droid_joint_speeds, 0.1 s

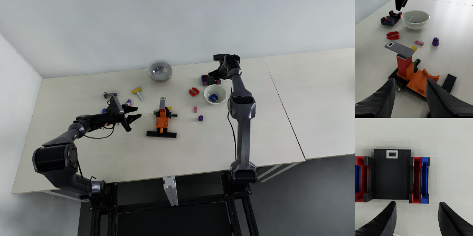R joints -1 145 -130 4 60 -7, 580 -334 74, 34 2 -94, 2 -100 -1, 44. L joints 1 91 -40 93 -56 -47, 325 127 187, 38 -81 -45, -92 -40 -6, 35. Camera -156 -33 998, 47 -3 -88, -9 -100 -1

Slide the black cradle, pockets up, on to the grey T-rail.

[0.01, 0.04, 0.00, 0.00, -0.04, 0.00, 0.54, 0.00, 0.00, 0.00, 0.00, 0.00, 0.00, 0.66]
